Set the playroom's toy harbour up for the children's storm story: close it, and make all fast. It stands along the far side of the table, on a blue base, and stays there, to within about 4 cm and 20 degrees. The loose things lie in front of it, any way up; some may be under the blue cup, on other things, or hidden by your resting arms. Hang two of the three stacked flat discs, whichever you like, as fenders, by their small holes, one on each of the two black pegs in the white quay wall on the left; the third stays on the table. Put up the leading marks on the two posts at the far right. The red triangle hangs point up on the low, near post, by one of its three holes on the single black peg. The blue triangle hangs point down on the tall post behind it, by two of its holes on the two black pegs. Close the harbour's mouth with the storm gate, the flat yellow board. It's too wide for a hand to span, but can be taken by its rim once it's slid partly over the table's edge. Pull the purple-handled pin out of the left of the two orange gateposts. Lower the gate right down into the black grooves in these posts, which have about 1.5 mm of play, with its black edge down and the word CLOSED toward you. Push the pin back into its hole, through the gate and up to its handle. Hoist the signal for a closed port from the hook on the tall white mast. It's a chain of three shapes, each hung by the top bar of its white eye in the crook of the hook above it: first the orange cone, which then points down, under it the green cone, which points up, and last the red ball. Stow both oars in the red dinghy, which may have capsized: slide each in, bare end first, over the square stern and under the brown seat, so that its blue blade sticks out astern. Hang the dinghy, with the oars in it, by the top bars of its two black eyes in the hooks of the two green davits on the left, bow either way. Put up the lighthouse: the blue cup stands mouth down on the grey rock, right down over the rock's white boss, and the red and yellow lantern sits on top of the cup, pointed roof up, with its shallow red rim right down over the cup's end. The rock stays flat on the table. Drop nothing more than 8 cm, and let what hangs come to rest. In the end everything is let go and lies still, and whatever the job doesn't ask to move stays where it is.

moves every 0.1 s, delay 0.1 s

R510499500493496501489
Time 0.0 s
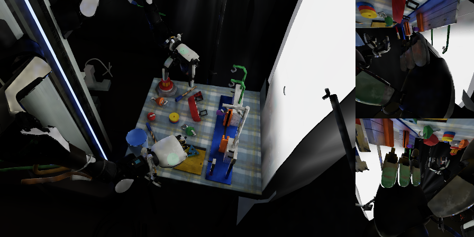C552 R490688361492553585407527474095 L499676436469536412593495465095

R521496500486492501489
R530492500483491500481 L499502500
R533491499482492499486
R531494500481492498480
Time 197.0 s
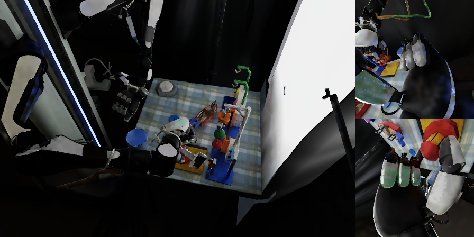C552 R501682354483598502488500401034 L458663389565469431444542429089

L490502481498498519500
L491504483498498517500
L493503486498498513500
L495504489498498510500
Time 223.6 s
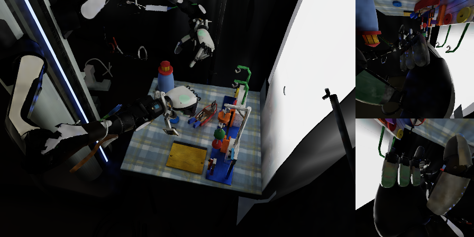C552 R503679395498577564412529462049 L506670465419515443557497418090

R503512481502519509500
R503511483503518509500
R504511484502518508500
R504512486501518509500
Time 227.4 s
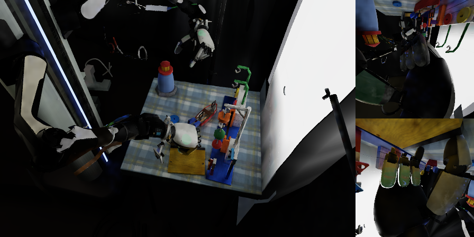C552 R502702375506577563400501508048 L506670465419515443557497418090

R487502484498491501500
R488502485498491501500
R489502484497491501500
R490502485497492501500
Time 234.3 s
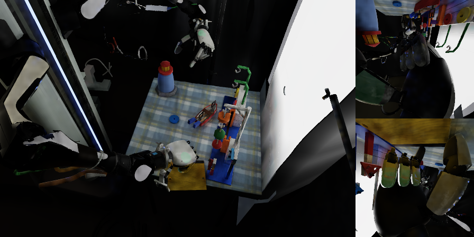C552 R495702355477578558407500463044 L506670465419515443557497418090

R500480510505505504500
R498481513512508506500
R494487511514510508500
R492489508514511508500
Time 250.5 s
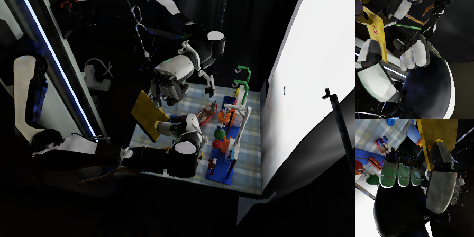C552 R484651363429497570440452436006 L489638371444582493437452438032

R506502495499505499498
R505502496500504500498
R503501497
R501501498
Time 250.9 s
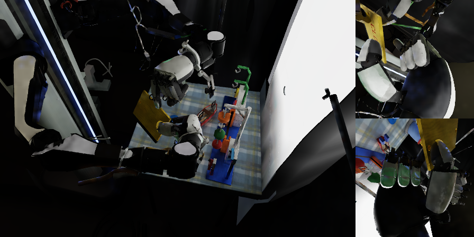C552 R486651362431497572437453438006 L489638371444583494437452439032

hold
hold
hold
hold
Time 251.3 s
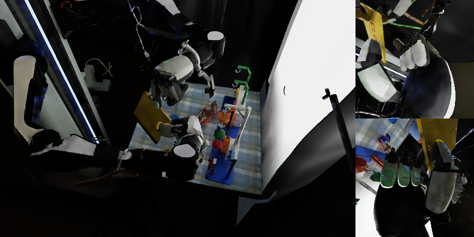C552 R486652362432497573437452439006 L489638371444583494437452439032

hold
L494506500499501499500
L490512500
L490511501
L492512502
L495510502
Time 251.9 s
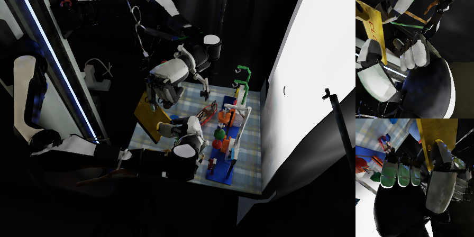C552 R486652362432497573437452439006 L486641370445583493435453440032

L496509501
L497506501
L497505501
L497506501
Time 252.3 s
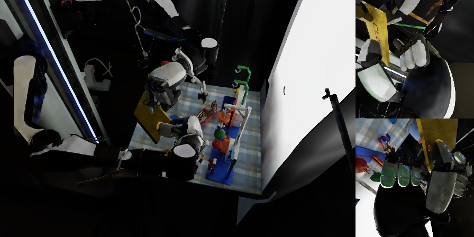C552 R486652362432497573437452439006 L484643370445584493435453440032

L496508501
L496508501
L497505501
L498503501
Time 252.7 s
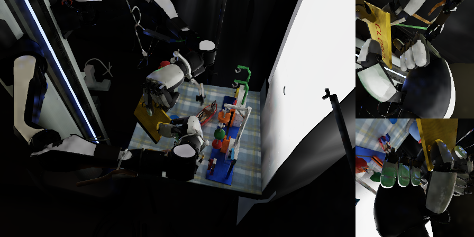C552 R486652362432497573437452439006 L483646370446584493435453440032

hold
L501501501501500500471
L501501501500500500471
L500500500500500500482
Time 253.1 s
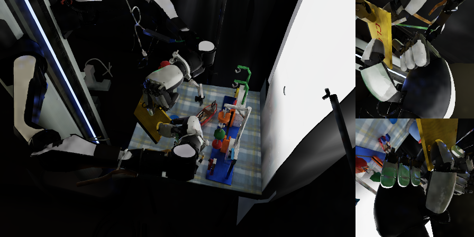C552 R486652362432497573437452439006 L483646370446584494435453440013

hold
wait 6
R501500500500500500522
R501500500500500500522
R500500500500500500513
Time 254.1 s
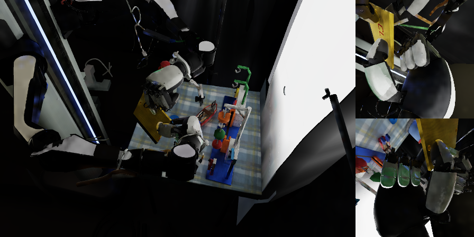C552 R486652362432497573437452439011 L483647370446584494435454440006

R500500499499499500510
R500500499499500500507
R500500500500500500506
R500500500500500500505
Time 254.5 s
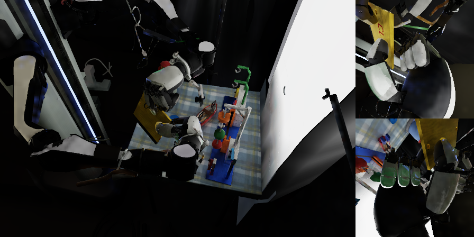C552 R486651362432497573437452439017 L483647370446584494435454440006

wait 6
R507500492
R512501486
R515501485
R510500492
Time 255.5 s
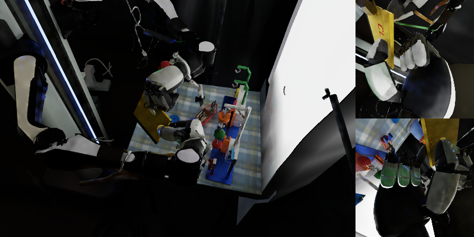C552 R488652358432497574436452440017 L483647370446584494435454440006

R508500495
R508500494
R508500494
R507500495
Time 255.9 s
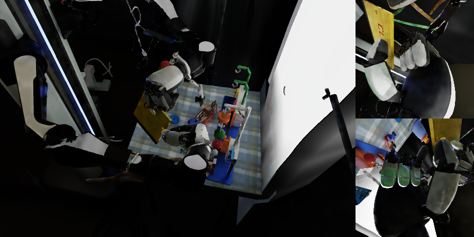C552 R491652355433497574436451440017 L483647370446584494435454440006

R506500496
R507500496
R507500496
R505500497
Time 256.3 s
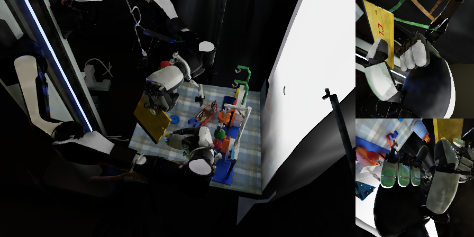C552 R494652353433497574436451440017 L483647370446584494435454440006

R503500500
hold
hold
hold
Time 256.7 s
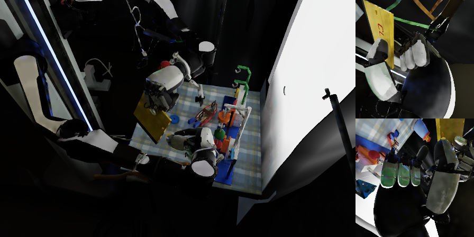C552 R495652352433497574437451440017 L483647370446584494435454440006

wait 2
L506502505501492501499
L512503509501484502499
L516505514502480502499
L518506516502479502499
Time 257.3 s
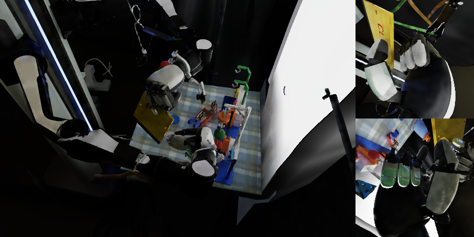C552 R495652352432497574437452440017 L485647371446583488444453432006

L518507515502479501499
L518507514502479501499
L518507513503479502499
L517507512503479502499
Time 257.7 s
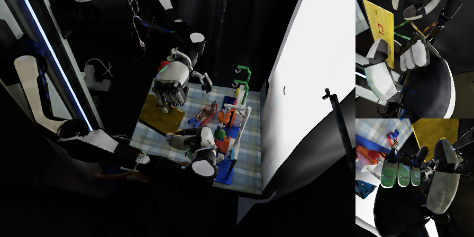C552 R495652352432497574437452440017 L491649375449583475465454418006

L517507512502479501499
L516507512502479501499
R503502499499498493505 L516507512503479502499
R507505499497497486505 L516507512503480502499
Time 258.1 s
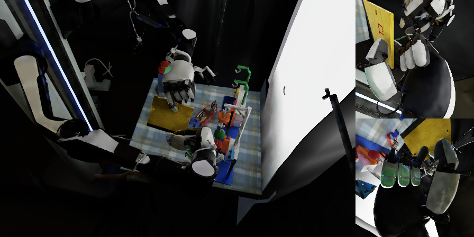C552 R495652352432498573436452439017 L498652379456583464490456411006

R507505502497497482506 L516507511504480501499
R506505505497498480506 L516507511504480502499
R503507506496498480506 L515505511504480502499
R502508508496498481506 L515504511504480502499
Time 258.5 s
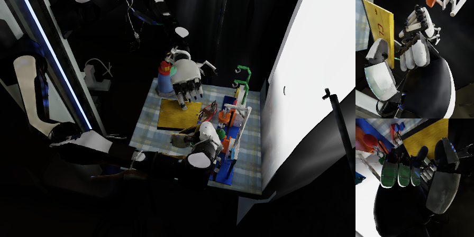C552 R498655354430519569429467437019 L505654382466583457516460410006

R501509510496497481507 L516503511505480501499
R502509512496497481506 L515502510506480503499
R501509513496497481507 L515500510506481503499
R501509513496497481506 L516499509507482502499
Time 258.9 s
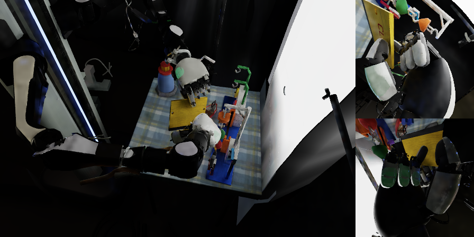C552 R500659359436545563426486434022 L513654387477586454545468417006

R500510514496498482506 L516498509507482502499
R500510514496498482506 L514497508507482503499
R500510516495497482507 L515496508508482503499
R501510517495497482506 L516496507508483503499
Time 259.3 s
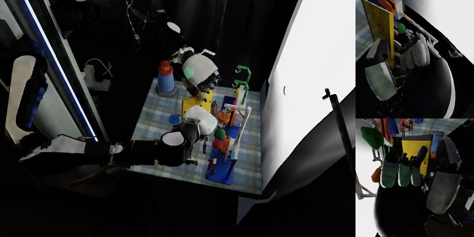C552 R502663365449565556428502431024 L519654392484590458566478428006

R502511518495497483507 L517495507508483503499
R503511519495498483506 L517495507509482503499
R503511521494497484507 L518493507509482503499
R500512526494495485506 L520491506508482502499
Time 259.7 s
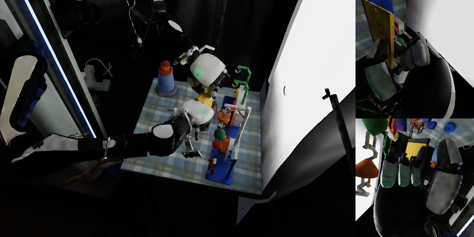C552 R508667369470582549430516430027 L523654396486593466582492444006

R499512531494493485507 L523490506508482501499
R497512536495491485506 L523490504508482501499
R502512534495493485507 L520493498507485502499
R507512527494496485506 L520497495507486502499
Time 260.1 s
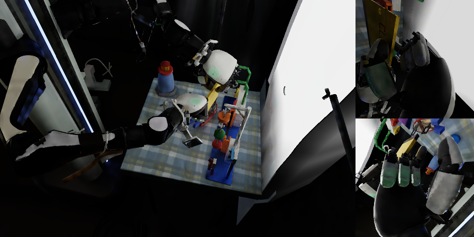C552 R509671380487591539443525422030 L532651399490596473594500465006

R508512525493497485507 L527500489504492501499
R506511527493497487506 L533501483502497500499
R501508522496497493505 L525501485
R504508522496497491505 L519501486
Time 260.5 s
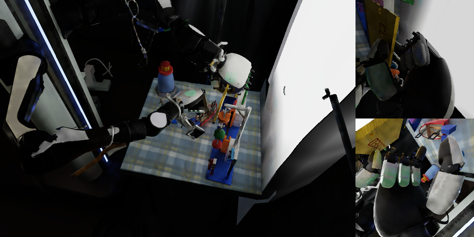C552 R513673386504595530450528418032 L541651396491597476596502472006

R510508522493496486500 L518502486
R511512525492497486500 L517502483
R511512530492496486500 L515502483
R513512529492496487500 L509501488
